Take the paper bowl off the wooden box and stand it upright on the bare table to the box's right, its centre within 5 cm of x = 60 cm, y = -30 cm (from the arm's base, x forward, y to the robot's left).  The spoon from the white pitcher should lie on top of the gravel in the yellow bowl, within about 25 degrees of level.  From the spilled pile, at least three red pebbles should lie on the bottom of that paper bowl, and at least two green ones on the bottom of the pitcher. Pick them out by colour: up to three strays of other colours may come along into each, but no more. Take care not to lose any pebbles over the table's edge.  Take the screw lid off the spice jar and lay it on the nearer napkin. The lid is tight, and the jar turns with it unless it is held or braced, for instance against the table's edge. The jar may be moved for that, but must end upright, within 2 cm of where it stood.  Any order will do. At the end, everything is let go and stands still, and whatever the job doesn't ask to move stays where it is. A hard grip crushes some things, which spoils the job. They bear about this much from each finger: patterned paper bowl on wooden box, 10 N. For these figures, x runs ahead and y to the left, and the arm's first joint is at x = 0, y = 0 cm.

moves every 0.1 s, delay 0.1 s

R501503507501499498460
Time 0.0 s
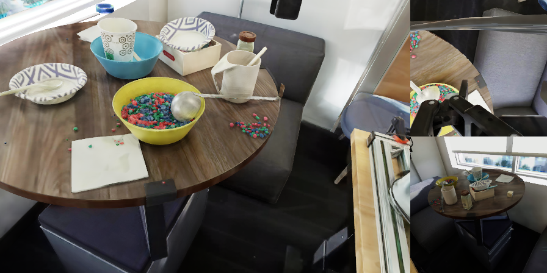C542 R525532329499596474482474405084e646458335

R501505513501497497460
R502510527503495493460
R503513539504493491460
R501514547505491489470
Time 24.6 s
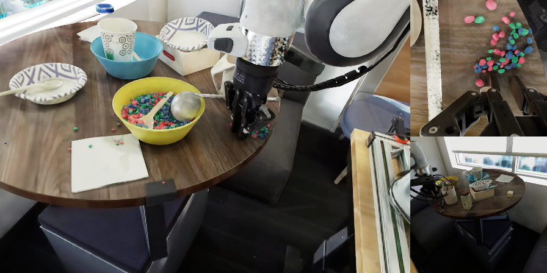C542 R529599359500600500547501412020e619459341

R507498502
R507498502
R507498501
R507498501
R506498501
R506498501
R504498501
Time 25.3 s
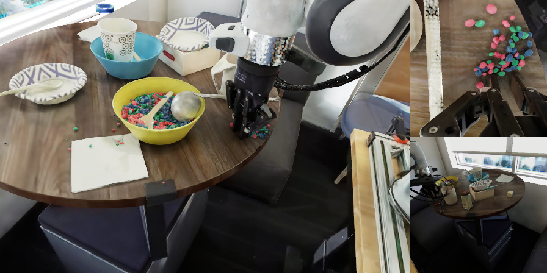C542 R530599359500600500547500412020e619459341

R503498500
hold
hold
hold
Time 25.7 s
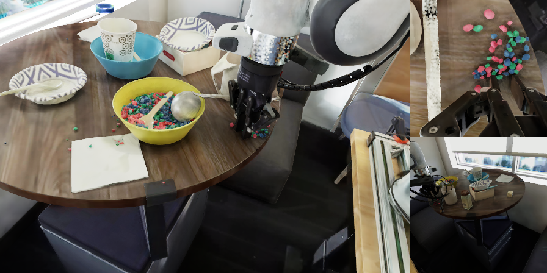C542 R531599360500600501547501412020e620459341

hold
R499501499
hold
hold
hold
hold
R498501500
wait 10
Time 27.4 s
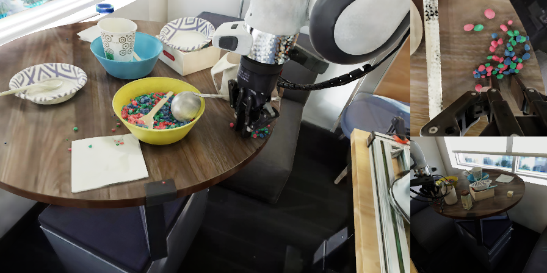C542 R531599360500600500547500412020e620459341

hold
hold
hold
hold
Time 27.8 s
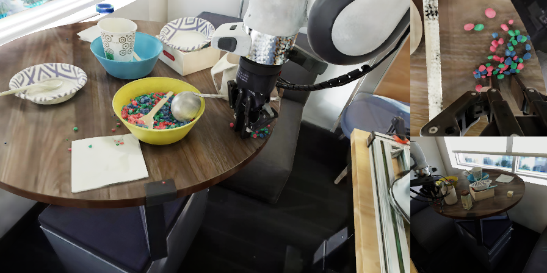C542 R531599360500600500547500412020e620459341

hold
R502499500
R503499501
R503499501
R503499501
R503499500
R503499500
R502499499
R502499499
R502499499
R502499499
R502499499
R502499499
R502499500
R502499500
R502499500
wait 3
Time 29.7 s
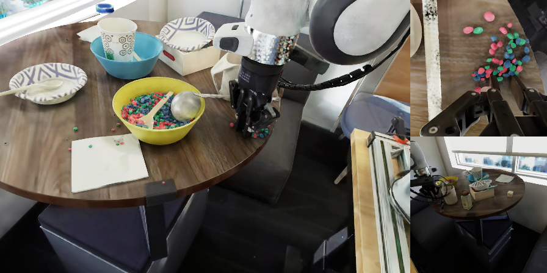C542 R531599360500600500547500412020e620459341

R499500500500501500480
R499500500500501500480
R499500500500500500482
R499500500500500500493
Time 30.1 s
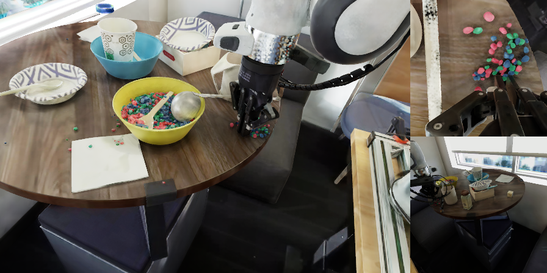C542 R531599360500600500547500412005e621459341

R499500500500500500495
R499500500500500500495
R499500500500500500495
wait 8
R499494503500502500495
R499488506500504500495
R499477513500508500495
R499467519500512500495
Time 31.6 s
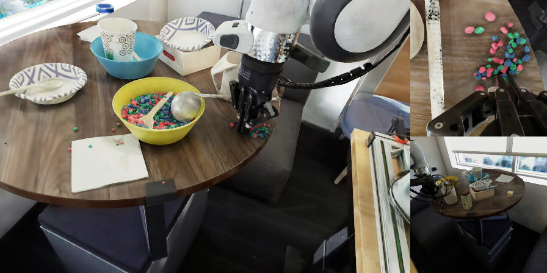C542 R531597361500600500545500411005e622458341

R500462525500516500495
R500460529500518500495
R501462532500519499495
R501464533500520499495
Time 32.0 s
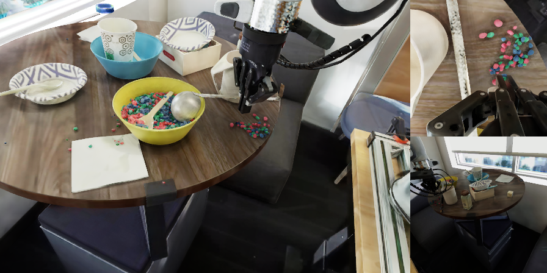C542 R530586368499600500532500405005e628458340

R500466535500520499495
R500468535500520499495
R500469536500520499495
R499469537501520499495
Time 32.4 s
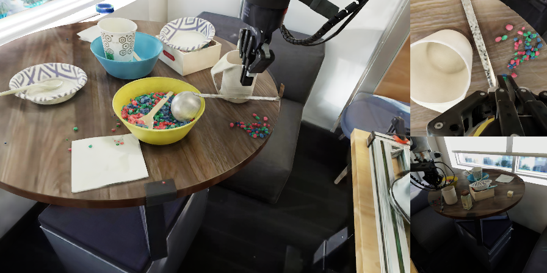C542 R530576378499600499514499401005e631457340

R499473537501521499495
R499476538501522498495
R500491536501522498495
R500504535501522498495
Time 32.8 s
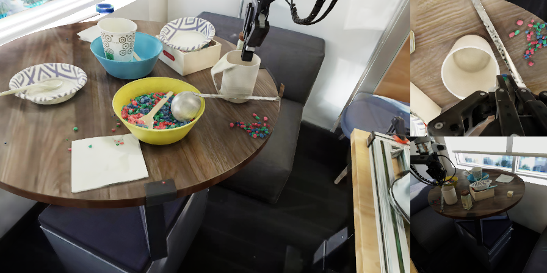C542 R530568388498600499494499400005e632457340

R500521528501519497495
R498531522501515497495
R495531517502511498495
R494530514502507499495
